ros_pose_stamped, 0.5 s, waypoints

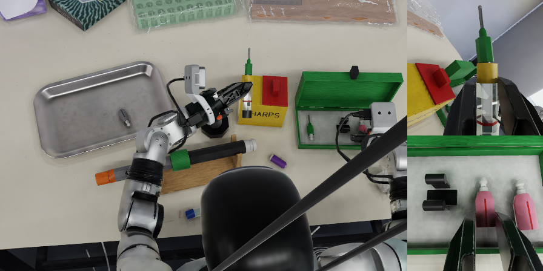R 347 -343 21, 67 -9 -73, -13 -99 0, 16. L 397 -63 186, 45 -89 6, -58 -24 77, 18. Camera -104 74 908, 48 -5 -87, -11 -99 0
right_pose: {position: {x: 0.3466, y: -0.3430, z: 0.0208}, orientation: {x: 0.929, y: -0.062, z: 0.364, w: 0.026}}
right_gripper: {position: 0.0164}
left_pose: {position: {x: 0.3970, y: -0.0625, z: 0.1862}, orientation: {x: 0.681, y: -0.072, z: 0.397, w: 0.610}}
left_gripper: {position: 0.0178}

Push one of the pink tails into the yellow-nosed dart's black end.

right_pose: {position: {x: 0.3456, y: -0.3415, z: 0.0653}, orientation: {x: 0.930, y: -0.061, z: 0.362, w: 0.026}}
right_gripper: {position: 0.0000}
left_pose: {position: {x: 0.3973, y: -0.0624, z: 0.1864}, orientation: {x: 0.682, y: -0.072, z: 0.397, w: 0.610}}
left_gripper: {position: 0.0000}
